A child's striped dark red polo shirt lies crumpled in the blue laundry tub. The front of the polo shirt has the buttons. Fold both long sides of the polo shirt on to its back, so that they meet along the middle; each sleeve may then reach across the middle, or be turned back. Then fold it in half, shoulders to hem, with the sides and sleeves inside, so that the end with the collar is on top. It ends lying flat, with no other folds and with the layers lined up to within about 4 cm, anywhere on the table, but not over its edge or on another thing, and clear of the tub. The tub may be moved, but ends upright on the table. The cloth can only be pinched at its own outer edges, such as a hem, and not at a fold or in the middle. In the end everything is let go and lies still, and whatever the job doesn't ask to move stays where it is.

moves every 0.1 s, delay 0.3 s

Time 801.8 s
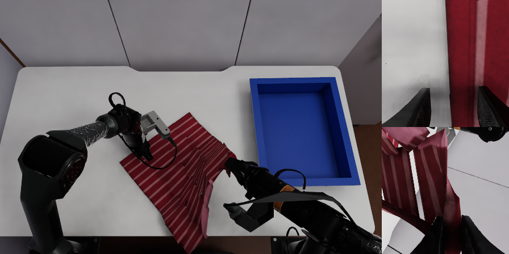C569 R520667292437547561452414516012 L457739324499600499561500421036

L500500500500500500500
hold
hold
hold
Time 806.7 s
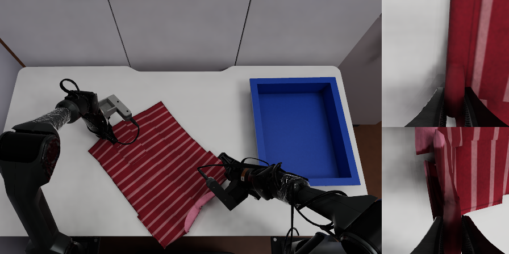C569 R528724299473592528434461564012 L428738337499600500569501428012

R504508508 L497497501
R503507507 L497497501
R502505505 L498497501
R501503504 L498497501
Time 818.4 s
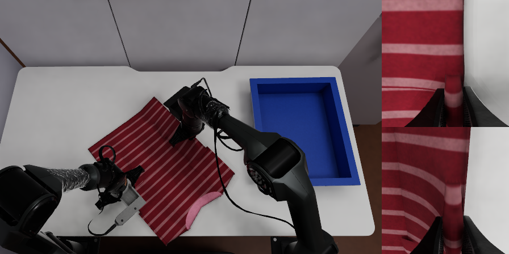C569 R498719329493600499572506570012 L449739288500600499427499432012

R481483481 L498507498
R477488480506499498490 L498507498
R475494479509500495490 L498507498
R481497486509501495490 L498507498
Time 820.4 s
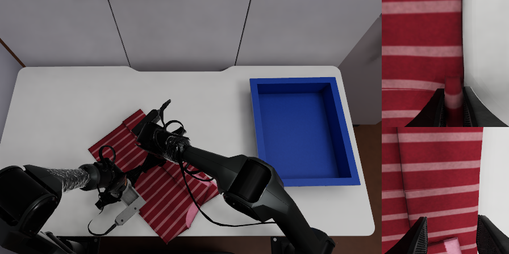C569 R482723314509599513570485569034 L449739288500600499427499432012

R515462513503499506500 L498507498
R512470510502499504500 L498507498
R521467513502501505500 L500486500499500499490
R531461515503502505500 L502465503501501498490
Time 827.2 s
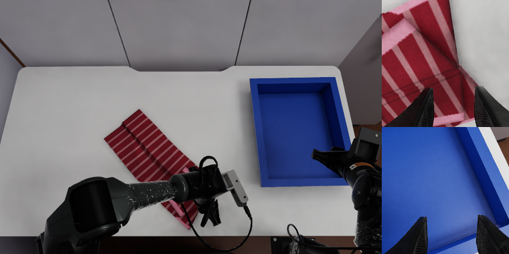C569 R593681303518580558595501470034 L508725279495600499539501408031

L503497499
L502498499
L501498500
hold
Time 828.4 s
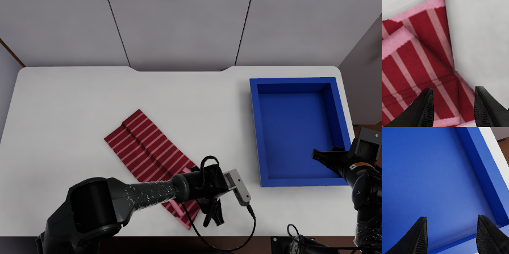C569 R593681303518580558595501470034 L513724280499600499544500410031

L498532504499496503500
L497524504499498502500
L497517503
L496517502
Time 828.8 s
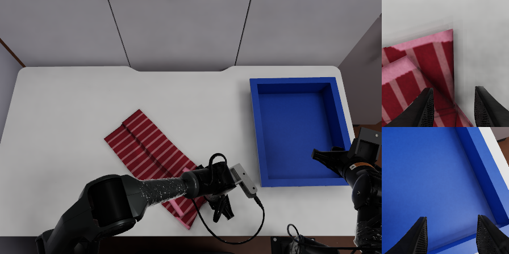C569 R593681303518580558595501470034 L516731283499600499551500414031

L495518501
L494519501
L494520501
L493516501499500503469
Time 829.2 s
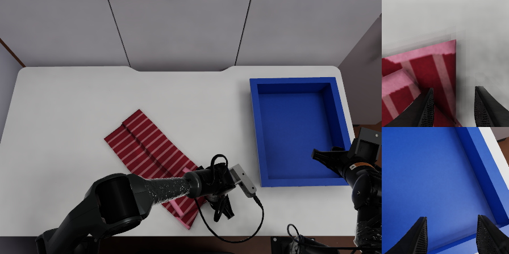C569 R593681303518580558595501470034 L516735283499600499552500415031

L493512500499500503469
L494510499499500502484
L493510499499500503489
L493510499499500503489
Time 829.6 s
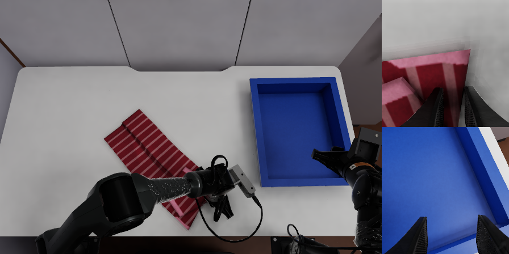C569 R593681303518580558595501470034 L517738284499600499553500415012

L492510499499500503489
L491491503502500499490
L489473506504500495490
L486457509506500493490
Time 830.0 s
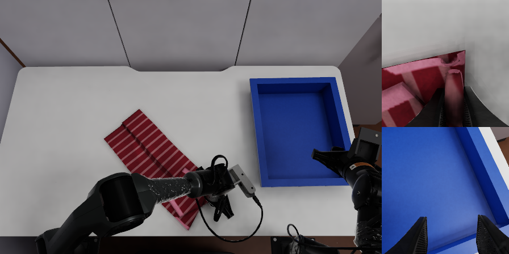C569 R593681303518580558595501470034 L517738284499600499553500415012

L490444513508501489490
L496457512507501491490
L500475508505501494490
L501489505503501497490
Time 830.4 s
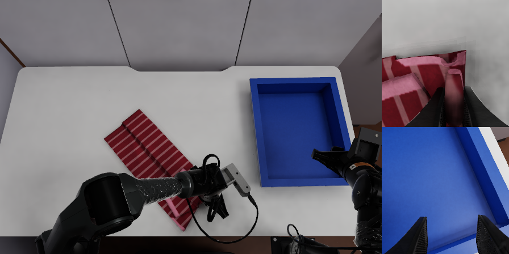C569 R593681303518580558595501470034 L512729284505600502553499415012

L501493504
L501492504
L502491504
L502493504
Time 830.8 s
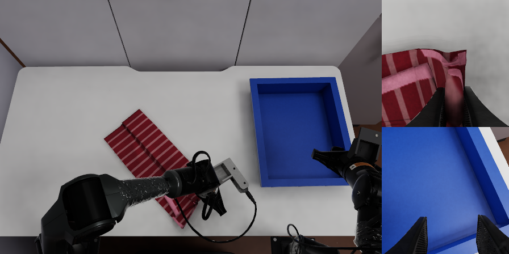C569 R593681303518580558595501470034 L512725285508600505554499416012

L501496503
L501498502
L501498501
hold
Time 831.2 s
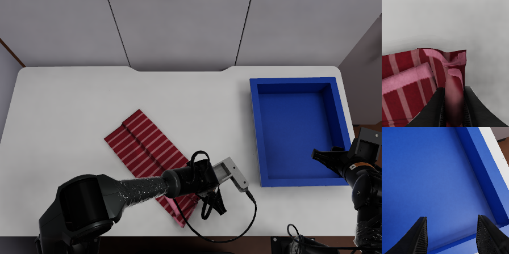C569 R593681303518580558595501470034 L512723286510599506553500415012

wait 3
L494478507501498499490
L488457514502496497490
L479444522503494496490
L473441527503493496490
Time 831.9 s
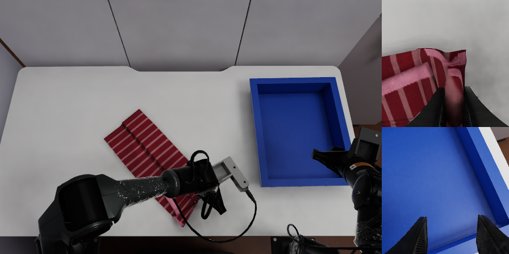C569 R593681303518580558595501470034 L512721287511599507553500415012

L468446531503492496490
L464451532503492497490
L461456533502492497490
L459459534502493497490
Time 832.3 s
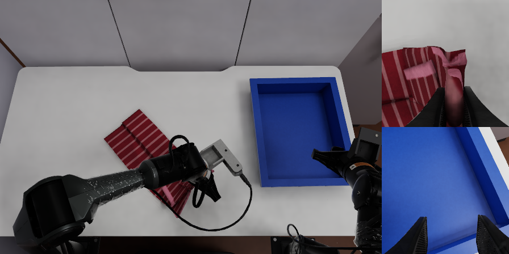C569 R593681303518580558595501470034 L505702296516598512560500420012

L462469531501494498490
L466478527500495498490
L469484524500496499490
L479490514499497499490
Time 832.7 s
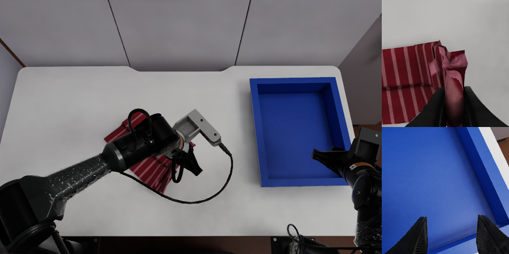C569 R593681303518580558595501470034 L492688309518597518567502425012

L479497514497497499490
L476504517495497498490
L471507522494497498490
L479506516495498499490
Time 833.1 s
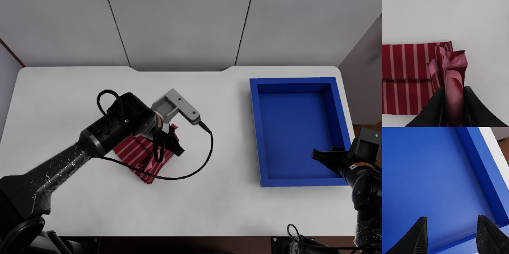C569 R593681303518580558595501470034 L483685316518596520569502428012

L480511514494498498490
L478516515493498497490
L474520518491497496490
L481517513493498497490
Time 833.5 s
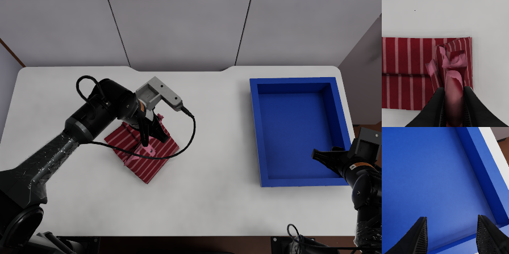C569 R593681303518580558595501470034 L474686323519597517572498431012

L483519513493498496490
L484522515493499495490
L484524517493498495490
L484529518493498494490
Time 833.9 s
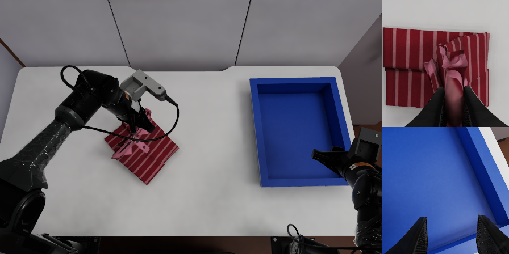C569 R593681303518580558595501470034 L466690329521597512574492433012

L486532518493497494490
L490530516494498494490
L492533515493497494490
L493536515493497493490
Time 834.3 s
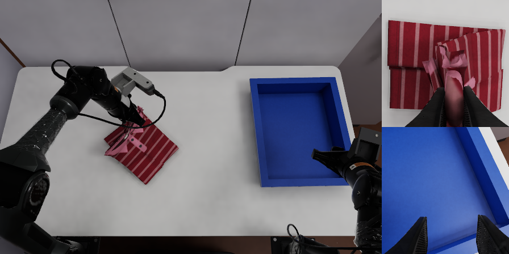C569 R593681303518580558595501470034 L458700335525597504575483436012

L496530512494498494490
L498529516494498493490
L499529521494498492490
L503533524494498491490
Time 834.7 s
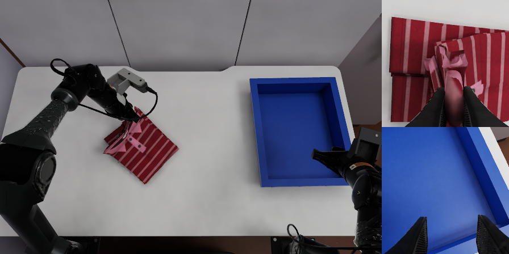C569 R593681303518580558595501470034 L454711339530595498576475440012

L504535524493499490490
L505524514495499492490
L505512505496500495490
L503506499497500498524
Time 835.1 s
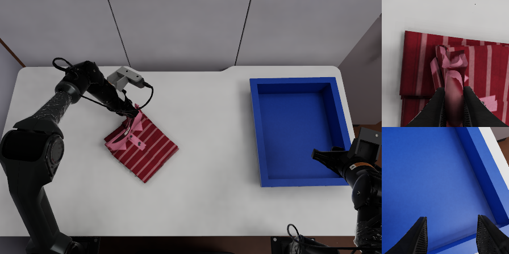C569 R593681303518580558595501470034 L454721348537593494575467443012

L502505498497500498524
L502505497497500498517
L502504497
L503502497
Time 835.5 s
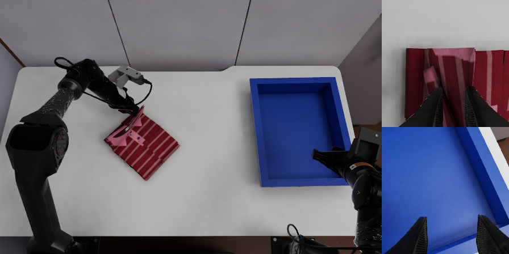C569 R593681303518580558595501470034 L454723350540591493574464443033

L502501498
hold
L490481498504500498500
L478462497509501497500
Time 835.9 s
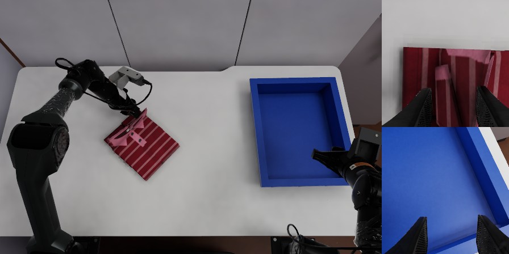C569 R593681303518580558595501470034 L455724349541591492573462444034

L469448490511498498500
L467443485511495500500
L467448476509492502500
L467452471508490503500
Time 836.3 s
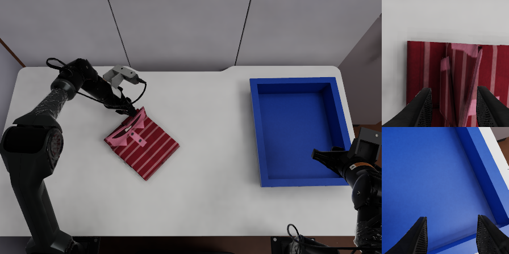C569 R593681303518580558595501470034 L449715348543590498573464442034

L465459466508486506500
L462464464508483508500
L463473466506481509500
L465480469505481510500
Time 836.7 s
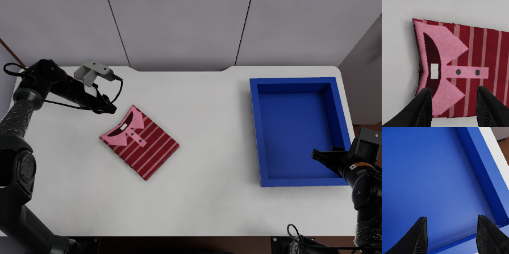C569 R593681303518580558595501470034 L439698340542590511578470446034

L473488477504485508500
L474492477504484508500
L472493474505481508500
L471494471505478509500
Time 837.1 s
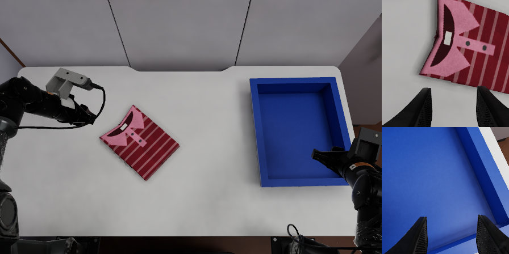C569 R593681303518580558595501470034 L428689329530592523590481460034

L470495471505477509500
L471497473506477508500
L473498475506478508500
L481499484505484506500
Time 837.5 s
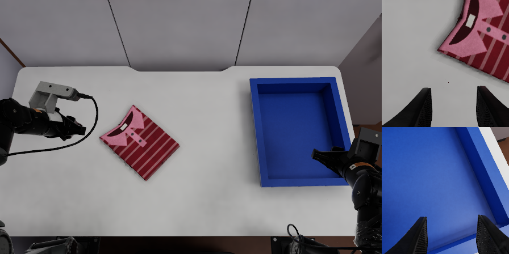C569 R593681303518580558595501470034 L420687320517593532597490479034

L483500487505485505500
L484500488505486504500
L484500487505486504500
L487500491505490504500
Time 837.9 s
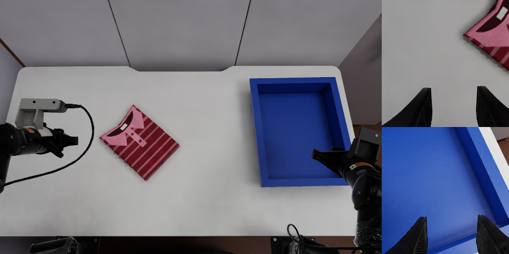C569 R593681303518580558595501470034 L414686313505593537600496496034

L489500493505491503500
L490500494505492503500
L490500494505491503500
L490500495504492503500
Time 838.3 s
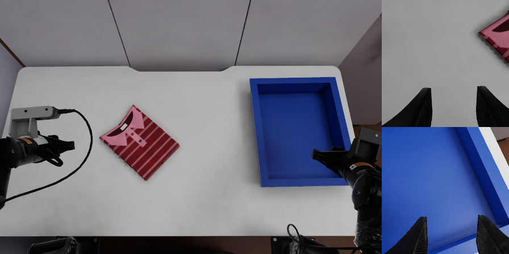C569 R593681303518580558595501470034 L411687309497591541600499509034

L490500495504492503500
L490500495505492503500
L492499497504494502500
L495499499503497502500
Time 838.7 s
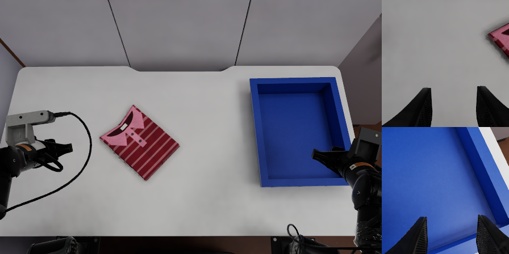C569 R593681303518580558595501470034 L409687307493590543598500518034

L496498501503498502500
L497499501502499502500
L497499501502499502500
L497499501
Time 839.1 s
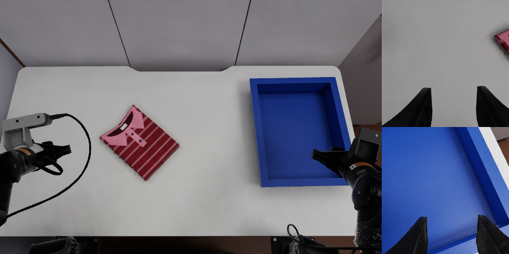C569 R593681303518580558595501470034 L407687306490589544598500522034

L498499501
hold
hold
hold
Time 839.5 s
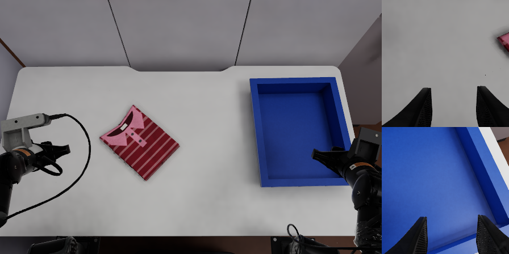C569 R593681303518580558595501470034 L406687306488589545597501523034

hold
hold
hold
hold
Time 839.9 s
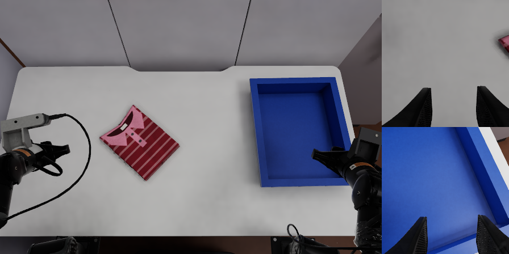C569 R593681303518580558595501470034 L406687306488588545597501523034

hold
hold
hold
hold
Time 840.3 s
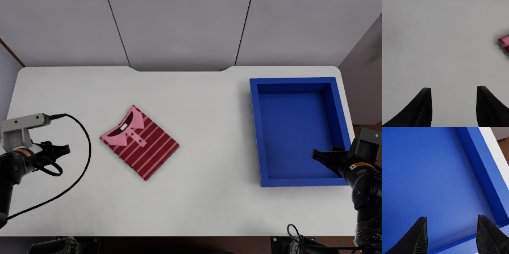C569 R593681303518580558595501470034 L407687306488588545597501523034

hold
hold
hold
hold
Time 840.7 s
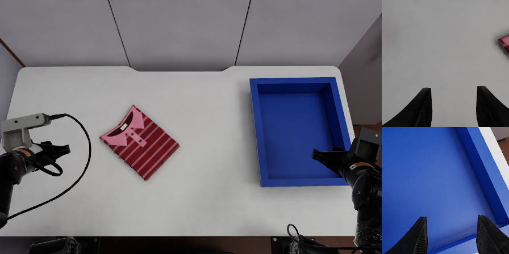C569 R593681303518580558595501470034 L407687306488588545597501523034

done
